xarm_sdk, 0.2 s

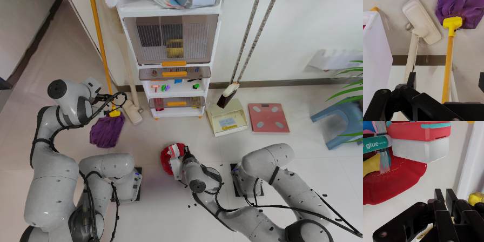R 130 0 139, 72 12 -69, 67 16 73, 12. L 349 443 399, 50 0 -87, 0 100 0, 89. Camera -198 22 1136, 47 0 -88, -4 -100 -2
right.set_servo_cartesian([130.1, -0.1, 139.0, 133.3, 2.3, 101.3])
right.set_gripper_position(119)
left.set_servo_cartesian([348.8, 442.7, 398.7, 179.8, 29.7, 179.9])
left.set_gripper_position(850)

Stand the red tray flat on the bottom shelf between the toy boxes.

right.set_servo_cartesian([66.5, 6.5, 132.0, 133.0, 0.4, 103.4])
right.set_gripper_position(121)
